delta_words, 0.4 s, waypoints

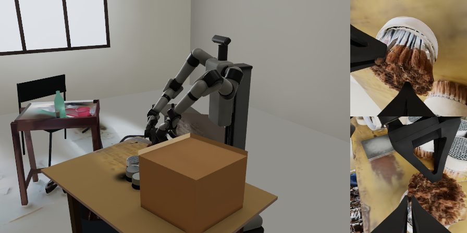R -108 778 1677, 35 39 -85, -93 1 -37, 5. L -124 773 1624, -46 87 17, 49 40 -77, 0. Camera 835, 0 34 94, 100 0 0

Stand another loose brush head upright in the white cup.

R left 1 down 2 near 2 tipnear 1 close 5 L right 5 down 5 away 1 tipright 1
